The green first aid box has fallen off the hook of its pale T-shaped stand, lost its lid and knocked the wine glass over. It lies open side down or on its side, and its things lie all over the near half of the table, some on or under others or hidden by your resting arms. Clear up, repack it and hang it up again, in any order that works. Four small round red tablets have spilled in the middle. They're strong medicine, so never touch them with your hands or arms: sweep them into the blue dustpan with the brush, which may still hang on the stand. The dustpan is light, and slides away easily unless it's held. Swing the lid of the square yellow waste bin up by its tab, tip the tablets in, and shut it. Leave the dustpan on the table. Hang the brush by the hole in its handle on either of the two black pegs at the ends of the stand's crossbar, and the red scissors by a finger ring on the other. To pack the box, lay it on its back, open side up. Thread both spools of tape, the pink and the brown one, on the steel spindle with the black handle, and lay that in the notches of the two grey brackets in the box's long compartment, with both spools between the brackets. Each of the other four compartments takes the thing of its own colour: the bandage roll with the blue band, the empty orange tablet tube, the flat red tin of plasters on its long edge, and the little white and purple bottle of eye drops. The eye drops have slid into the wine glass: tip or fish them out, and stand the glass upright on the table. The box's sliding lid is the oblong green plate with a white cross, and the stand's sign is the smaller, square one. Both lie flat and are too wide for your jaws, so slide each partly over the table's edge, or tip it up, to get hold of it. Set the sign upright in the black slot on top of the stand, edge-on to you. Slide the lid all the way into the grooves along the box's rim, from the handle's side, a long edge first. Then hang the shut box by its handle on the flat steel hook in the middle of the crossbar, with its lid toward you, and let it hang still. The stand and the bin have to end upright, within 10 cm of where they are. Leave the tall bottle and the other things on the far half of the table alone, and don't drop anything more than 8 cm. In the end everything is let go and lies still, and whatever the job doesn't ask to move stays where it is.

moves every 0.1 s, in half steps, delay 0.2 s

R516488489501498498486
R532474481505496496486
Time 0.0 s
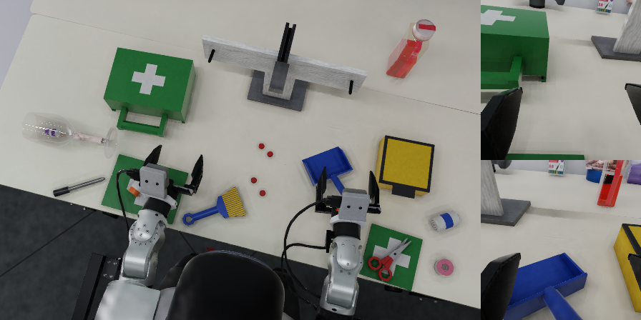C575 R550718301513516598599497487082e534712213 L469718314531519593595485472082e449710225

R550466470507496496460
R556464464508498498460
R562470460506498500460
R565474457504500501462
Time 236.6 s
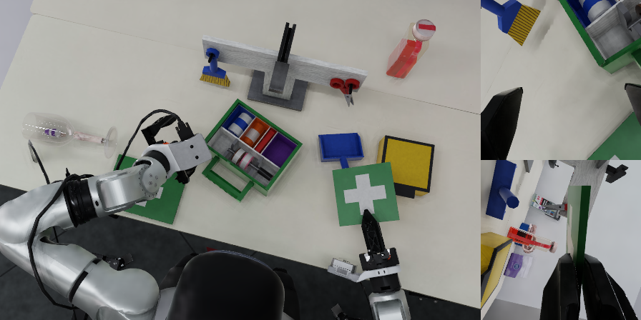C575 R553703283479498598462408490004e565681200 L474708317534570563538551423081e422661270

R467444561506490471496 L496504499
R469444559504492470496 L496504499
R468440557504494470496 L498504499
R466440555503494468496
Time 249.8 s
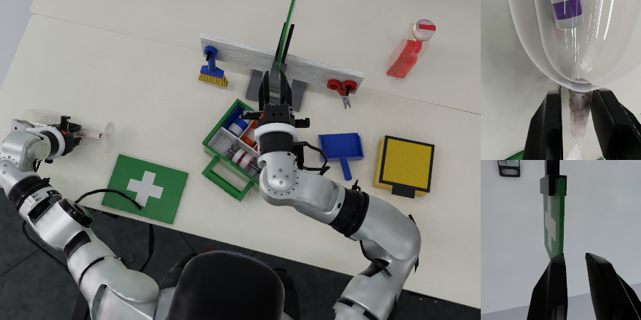C575 R511665328499513599400500499014e553669265 L414729326520586547518450584014e427684271

L501506498498500499487
L501504498498500501487
L503506495
L502504499
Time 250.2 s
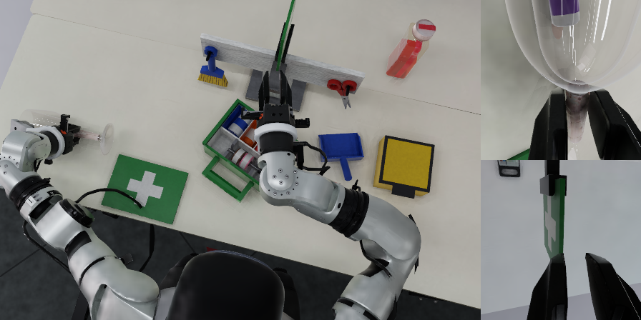C575 R511665328499513599400500499015e553669265 L414729326520586547517450585014e427684271

L501504498
L501504496
hold
hold
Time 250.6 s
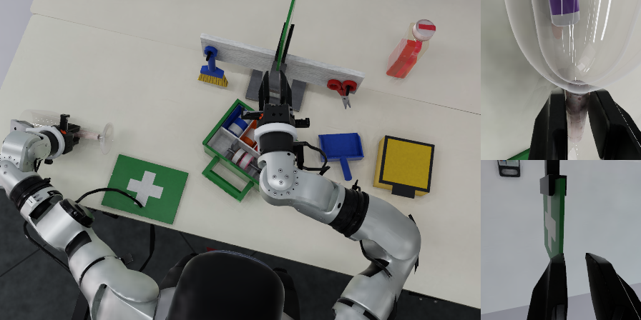C575 R511665328499513599400500499015e553669265 L414729327520586548517449584014e427684271

L499480502500504506490
L497456505501506512490
L494452516508512521490
L488450532516514529490
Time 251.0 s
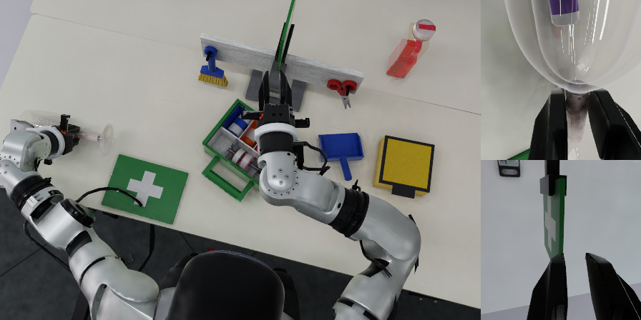C575 R511665328499513599400500499015e553669265 L414729325517589542521455587014e428685272

L484460533515518537490
L485464535516520541490
L487466535514522542490
L491466536514522542490
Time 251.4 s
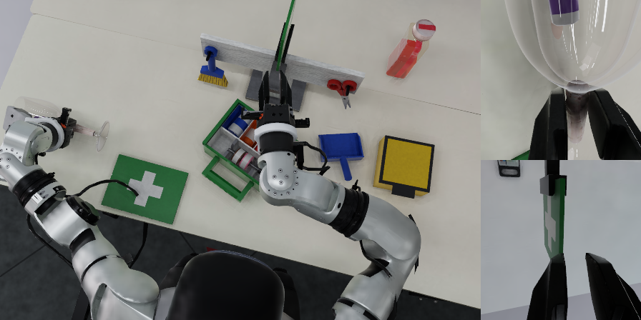C575 R511665328499513599400500499015e553669265 L412723329506588547537454581014e429685273

L491468534514524542490
L491466534514524542490
L490470530512524542490
L489470528512522542490
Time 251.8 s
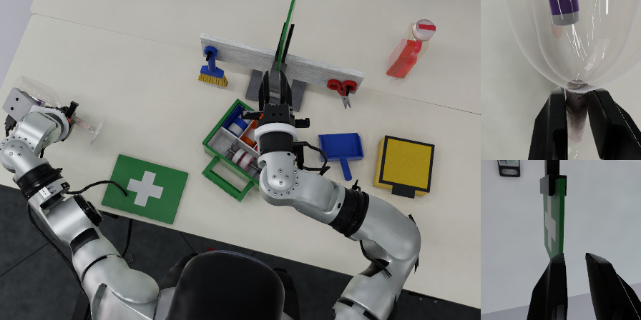C575 R511665328499513599400500499015e553669265 L411720334492585552559462571014e430685274

L489470528512524542490
L490470530512524542490
L491472527510524543490
L491472527510524543490
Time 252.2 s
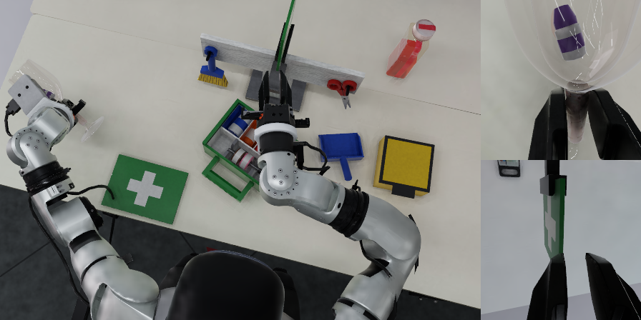C575 R511665328499513599400500499015e553669265 L410717338479579557578478559014e430686273

L492472525512524542490
L492472525512524542490
L494474524511524540490
L492472525509524541490
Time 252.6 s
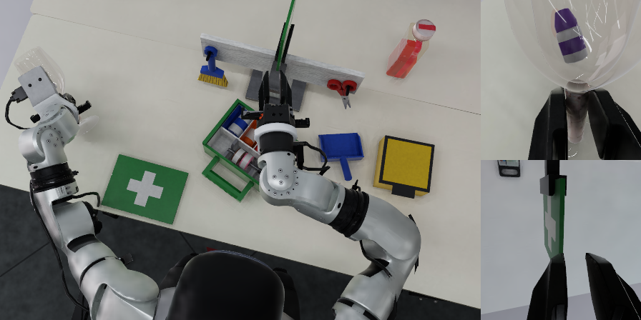C575 R511665328499513599400500499015e553669265 L409717340471573562588495548014e429686272

L494476522509526541490
L496476522509526541490
L498476521509528541490
L498474521509528539490
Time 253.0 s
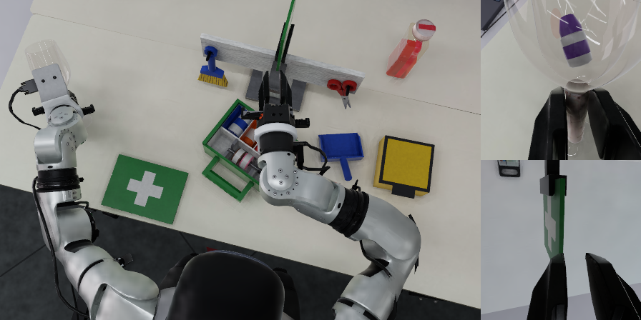C575 R511665328499513599400500499015e553669265 L409716343465564568593515533014e427686270

L497476519509528539490
L499476519509528539490
L500478516507528540490
L500476516507528540490
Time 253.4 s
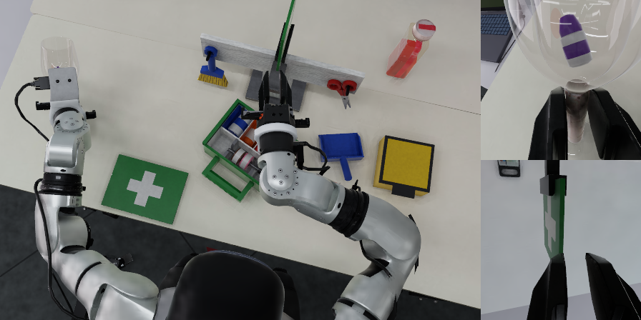C575 R511665328499513599400500499015e553669265 L409716345464556575592536517014e425686268

L502478514506530538490
L501480512506530538490
L503480512504530538490
L505480511504530538490
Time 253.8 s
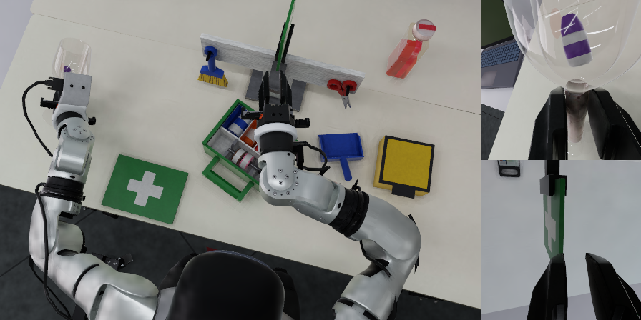C575 R511665328499513599400500499015e553669265 L410716345466549581583555502014e424685266

L503482510503530539490
L504484507502530537490
L504484507502532537490
L504486505502532537490
